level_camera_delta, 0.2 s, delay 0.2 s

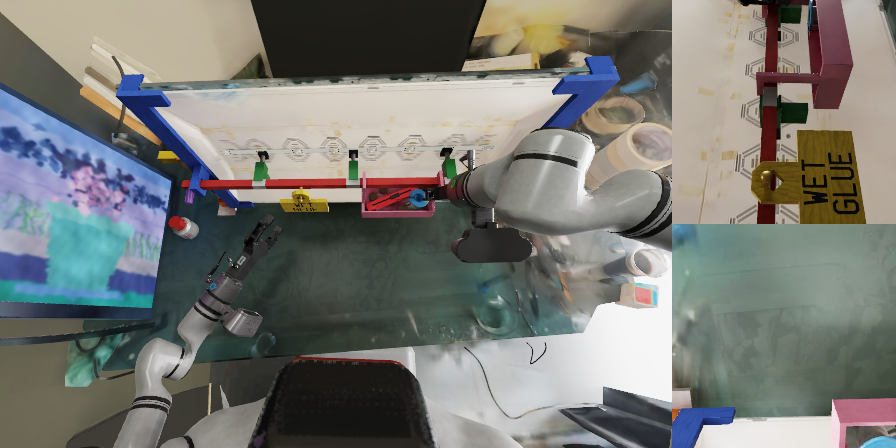R 180 537 257, 1 92 38, -100 0 2, 6. L -178 576 212, 54 0 84, 0 100 0, 65. Camera 750, -6 94 35, 100 6 0

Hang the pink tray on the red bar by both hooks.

R500502501500500500494 L500500500500500500501
